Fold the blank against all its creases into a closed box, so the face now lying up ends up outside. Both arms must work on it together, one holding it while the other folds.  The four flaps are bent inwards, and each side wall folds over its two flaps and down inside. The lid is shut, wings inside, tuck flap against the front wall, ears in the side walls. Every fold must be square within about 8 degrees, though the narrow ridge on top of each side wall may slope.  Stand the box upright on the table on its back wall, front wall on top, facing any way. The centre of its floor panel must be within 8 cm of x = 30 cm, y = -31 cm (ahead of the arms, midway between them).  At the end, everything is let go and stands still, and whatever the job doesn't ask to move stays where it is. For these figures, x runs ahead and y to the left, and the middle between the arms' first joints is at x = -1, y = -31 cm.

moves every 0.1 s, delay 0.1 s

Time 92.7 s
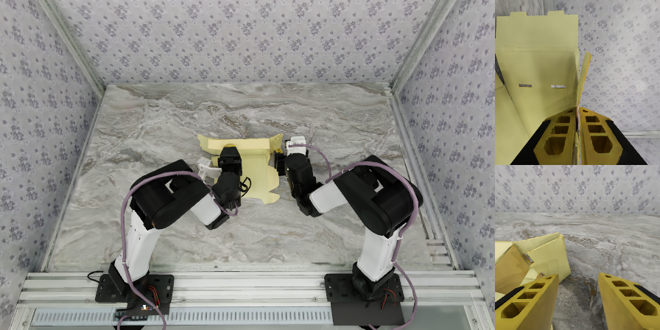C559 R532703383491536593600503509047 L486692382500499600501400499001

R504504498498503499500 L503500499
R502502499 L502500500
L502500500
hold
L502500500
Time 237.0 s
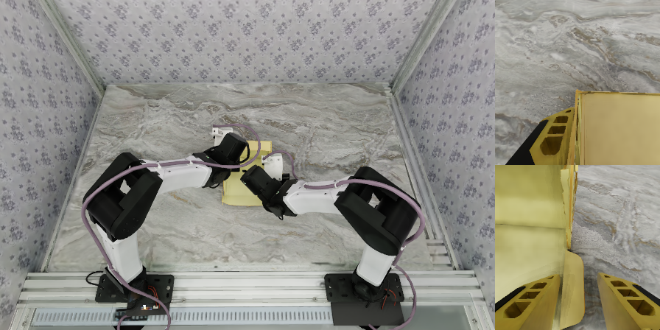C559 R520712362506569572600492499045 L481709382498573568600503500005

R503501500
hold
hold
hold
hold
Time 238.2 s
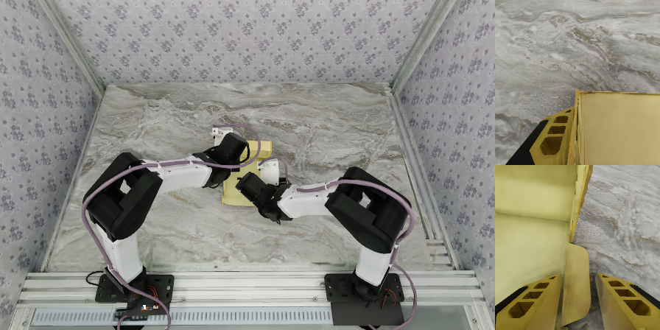C559 R519714360509567573599487499038 L481709382498573568600503500005

R485486505501502503485
R489489504501501502485
R494494502500501501492
R497496502
R497497502
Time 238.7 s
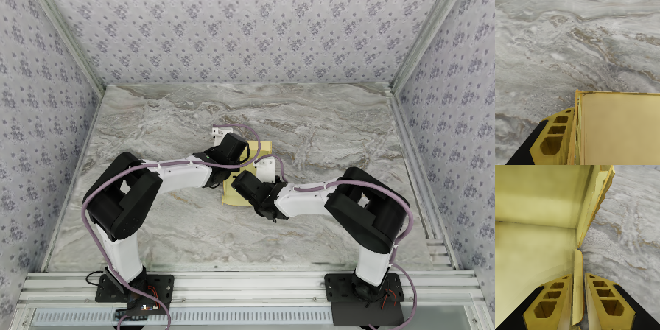C559 R515712361508566575599489499013 L481709382498573568600503500005

R497496502499501501487
R497496502500501501487
R497495502
R498496501
R498496501
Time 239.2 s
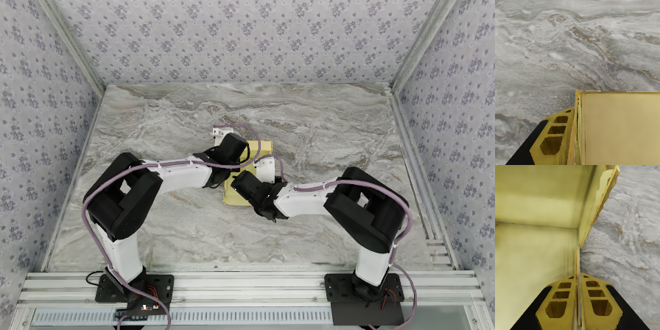C559 R515712361508566575599489499001 L481709382499574568600502499005

R499497501
R499497501500501501535
R499497501500501501535
R499497501500501501523
R499498501
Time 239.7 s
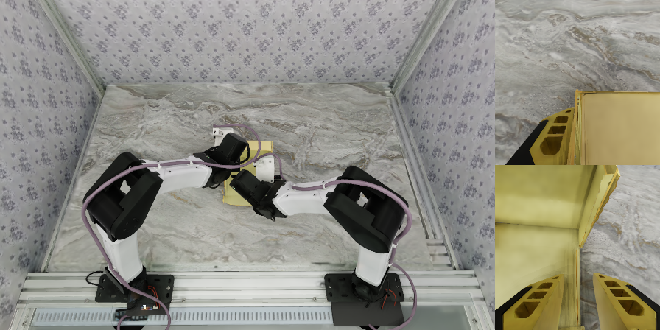C559 R515711361509567574599489498034 L481709382499574568600502499005

hold
hold
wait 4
R500498490501500501509
R500497479501500501509
R501498471502499503505
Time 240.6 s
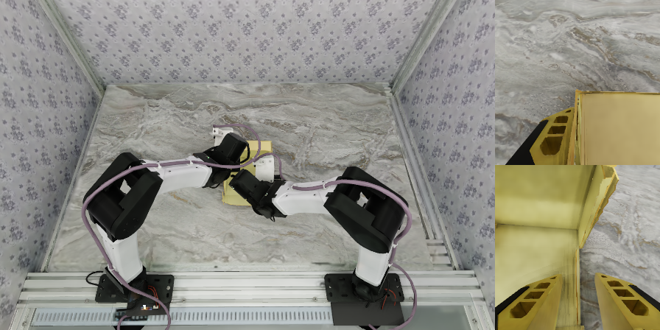C559 R515711361509567574599490497039 L481709382498573568600503499005

R506499469502499504500
R511499473503501504500
R509498484503502504500
R507498487504502505500
R506498489503501505500
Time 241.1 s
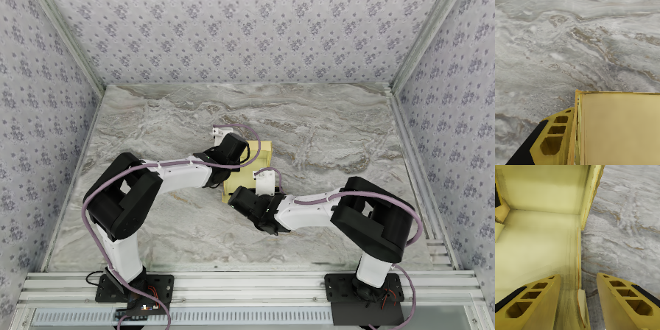C559 R514711351506566575600493499043 L481709382498573568600503500005

R506497488504501505500
R504496489504500505500
R503496489504500505500
R504496490504500505500
R504497491503500505500
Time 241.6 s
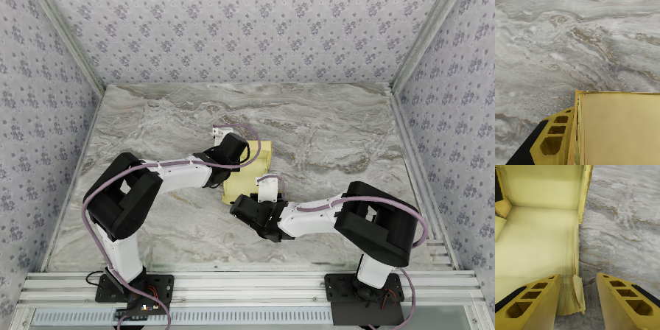C559 R515712347505564577600495498043 L481709382498573568600503500005

R504497494503501504500
R504497496502501504500
R503497497502500503500
R504497497502500503500
R504497497
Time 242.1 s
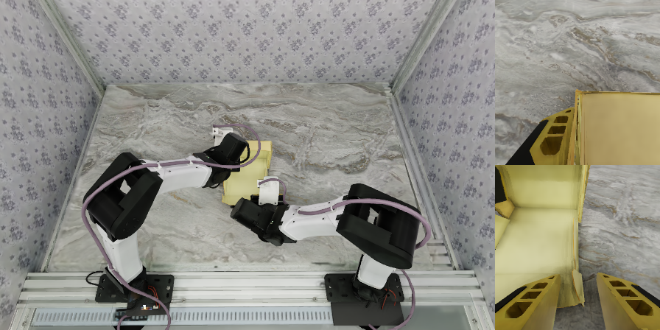C559 R515712346503563577600498498043 L481709382498573568600503500005

R504497497
R502497498
R500498500
hold
hold
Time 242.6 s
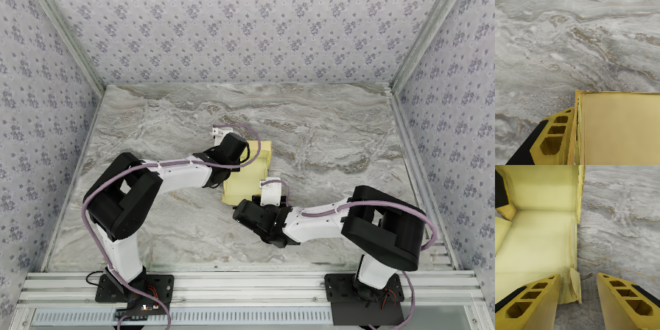C559 R516711345502562578600500498043 L481709382498573568600503500005

hold
R501501500500500499475
R502501500499500499475
R502502500499500499486
R502502500
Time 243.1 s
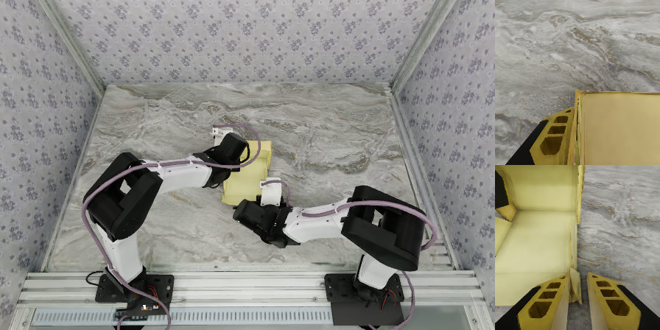C559 R516711345502562579600500498019 L481709382498573568600503500005

R502502499499500499481
R502502499499500499481
R502502500499500499494
R502502500
R501502499
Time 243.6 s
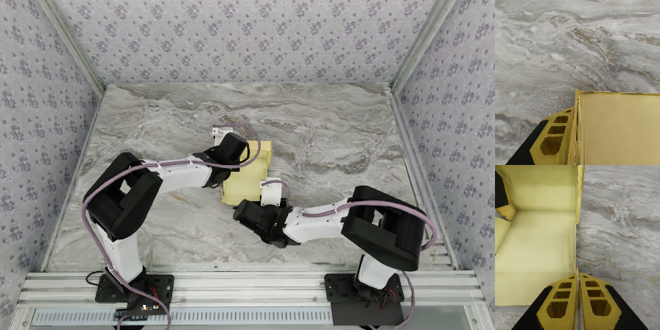C559 R516711345502562579600500498000 L481709382498573568600503500005

R501502499
R501502499499499499537
R501502499499499499537
R500502499499499500524
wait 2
R498500499
hold
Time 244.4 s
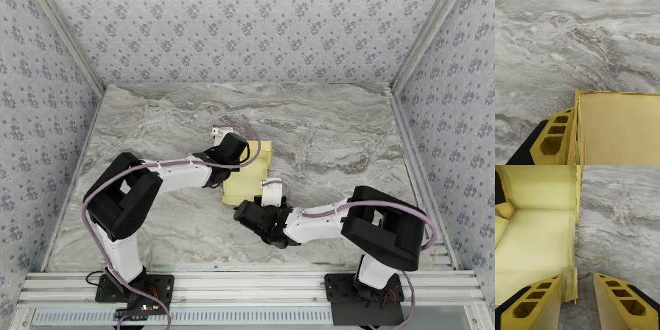C559 R516711345502562578600500498036 L481709382498573568600503500005

hold
hold
hold
R499486500501500500504 L500500500500500500532
R499473500501500500505 L500500500500500500532
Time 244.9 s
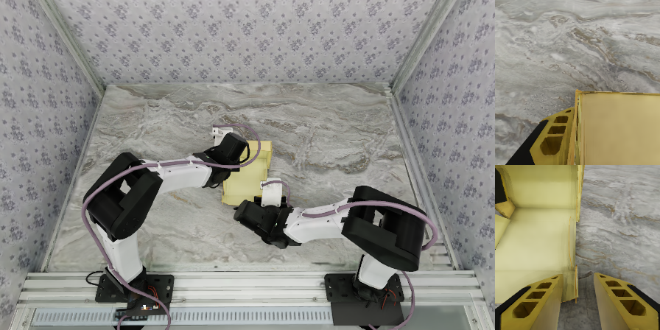C559 R516711345502562578600500498036 L481709382498573568600503500005

R500462500 L500500500500500499522
R499457502 L501499500
R498469502
R500484501499501497500
R505495501501493497500 L501499494
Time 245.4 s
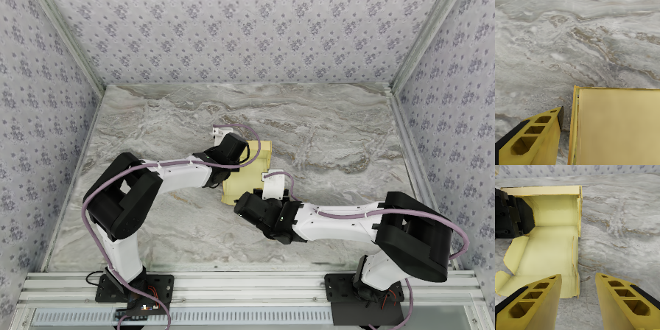C559 R515699345499561579600504498040 L481709382498573568600504499035

R507496503503485499500 L502499487
R507494503505479501500 L502499481
R504491507507476504500 L504496479
R497489509508473506500 L507489479503499497500
R494488509509471507500 L508483481505499496500
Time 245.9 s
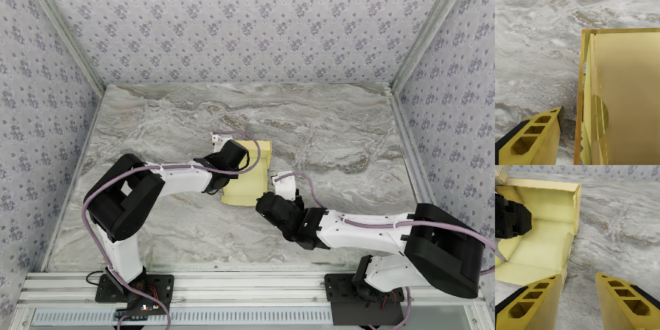C559 R523700344487560579599501516040 L479713377496576565600506499035

R492486508510470507500 L506484482502499498500
R489484507510469508500 L505488482499499500500
R488482506510468508500 L505493481496498502500
R488482505511467508500 L506496481493499504500
R485482502509474508500 L506492487495499502500
